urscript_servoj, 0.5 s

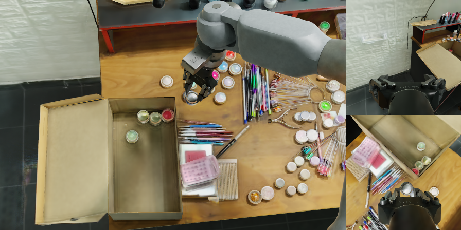R joints -144 -69 86 75 36 -2 -65, 501 -69 114, -15 19 -97, 81 59 -1, 36. L joints 135 -41 -113 -91 -39 22 75, 296 595 266, 72 -37 -59, -46 -89 -1, 102. Camera 94 63 1201, 32 -6 -95, -18 -98 0
servoj([-2.5116, -1.2093, 1.4964, 1.3107, 0.6320, -0.0269, -1.1320]) # right
rq_move(165) # right
servoj([2.3575, -0.7158, -1.9653, -1.5927, -0.6755, 0.3924, 1.3154]) # left
rq_move(0) # left

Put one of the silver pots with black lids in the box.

servoj([-2.4732, -1.2001, 1.5118, 1.3365, 0.6569, -0.0710, -1.1506]) # right
rq_move(182) # right
